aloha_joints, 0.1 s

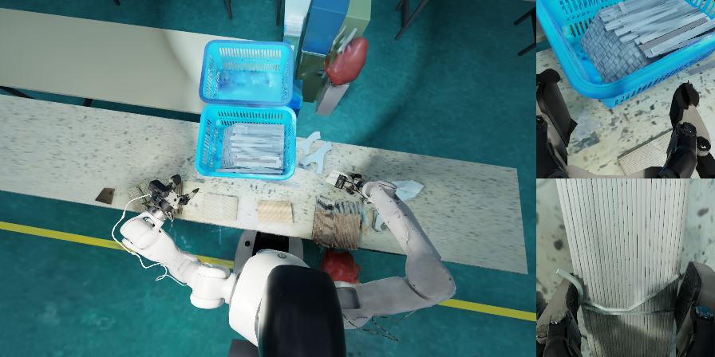R joints 55 -50 -76 -88 -19 -35 8, 514 -326 78, 33 26 -91, 94 -20 29, 86. L joints 92 -54 -152 -121 -1 -30 -81, 354 437 290, 87 -41 -29, -42 -91 1, 89. Camera 299 81 1013, 17 3 -98, 15 -99 0
[1.614, -0.949, -2.654, -2.119, -0.023, -0.521, -1.413, 0.74, 0.962, -0.871, -1.329, -1.539, -0.338, -0.619, 0.143, 0.71]

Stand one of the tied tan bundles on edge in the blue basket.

[1.724, -0.866, -2.647, -2.151, -0.054, -0.512, -1.356, 0.45, 1.036, -0.814, -1.332, -1.686, -0.441, -0.526, 0.105, 0.37]
